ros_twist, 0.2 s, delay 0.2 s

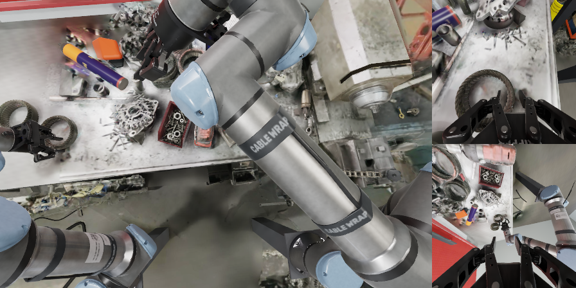R 530 132 483, -8 64 -76, -98 9 18, 48. L 489 565 31, 5 -40 -92, -99 -17 2, 48. Camera 260 20 922, 20 -6 -98, -9 -99 5

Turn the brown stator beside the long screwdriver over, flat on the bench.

right_twist: {linear: {x: 0.000, y: 0.000, z: 0.000}, angular: {x: 0.00, y: 0.00, z: 0.00}}
right_gripper: {position: 0.048}
left_twist: {linear: {x: -0.003, y: 0.016, z: 0.080}, angular: {x: 0.00, y: 0.00, z: 0.00}}
left_gripper: {position: 0.048}
